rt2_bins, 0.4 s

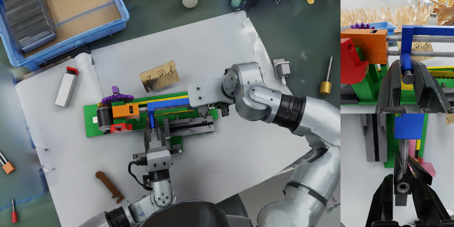R 277 -150 95, 3 17 -99, 99 -15 0, 20. L 270 13 88, 99 -16 -1, -16 -98 -9, 14. Camera 155 4 824, 17 -5 -98, -30 -95 0

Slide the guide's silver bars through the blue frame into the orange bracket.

0 129 133 128 128 128 128 255 128 127 128 128 128 127 255
